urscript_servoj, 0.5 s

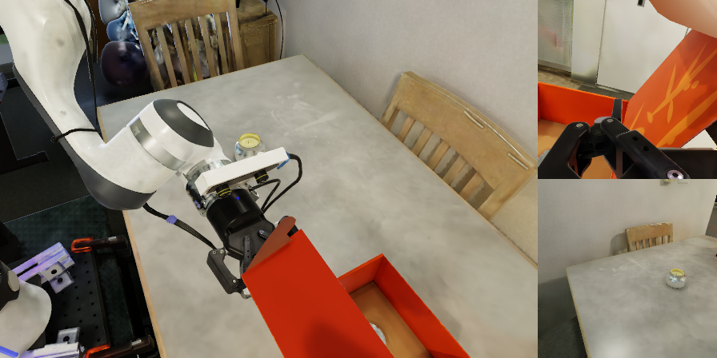R joints 81 53 -80 -150 -62 147 -44, 422 -243 213, 12 -98 -16, -97 -15 17, 71. Camera 310 -411 673, 30 59 -75, 89 -45 0
servoj([1.4093, 0.9201, -1.3918, -2.6158, -1.0817, 2.5656, -0.7692])
rq_move(48)

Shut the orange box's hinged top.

servoj([1.2138, 0.6348, -1.3536, -2.4261, -1.1133, 2.5770, -1.5458])
rq_move(46)
